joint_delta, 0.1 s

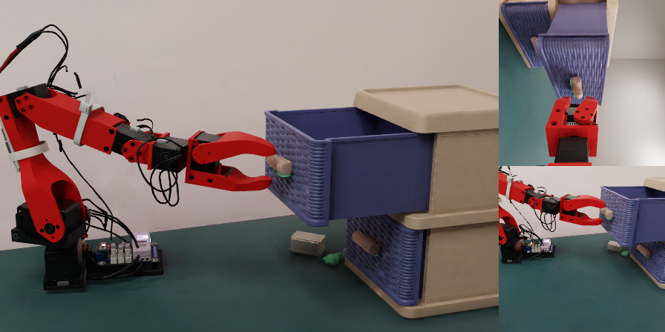R joints -68 -19 39 -16 -91, 167 -67 132, 92 -38 -11, 10 -5 99, 18. Camera 69 -628 287, 15 95 -27, 99 -16 0

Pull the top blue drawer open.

R489509488502500501
